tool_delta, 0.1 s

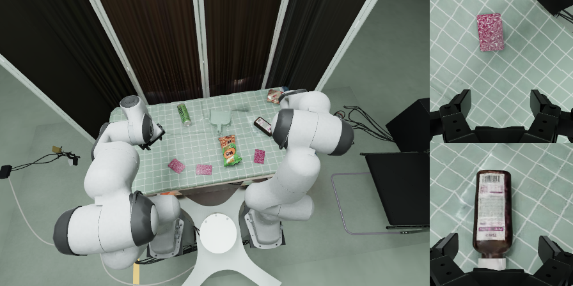R 340 1087 675, -34 87 36, 73 0 68, 84. L -318 955 496, 0 100 -1, -67 0 -74, 64. Camera 1188, -2 89 46, 100 2 0

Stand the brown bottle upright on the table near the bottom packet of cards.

R500509514502501497500 L500500500
